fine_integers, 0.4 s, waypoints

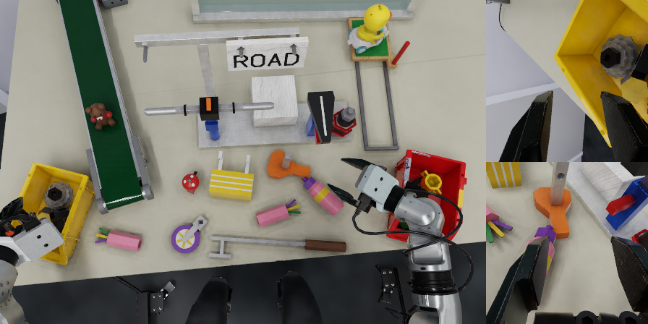R 329 -175 78, 53 73 -43, 84 -50 21, 51. L 262 394 124, 80 7 -60, -57 -24 -78, 36. Camera 138 14 821, 28 0 -96, -2 -100 0
32933,-17524,7826,-19887,-13133,-14114,5120,26201,39382,12408,-18980,14331,-8839,3636

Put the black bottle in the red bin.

41947,-21840,9779,-21611,-6259,-16629,5194,26204,39377,12410,-18980,14331,-8844,3680
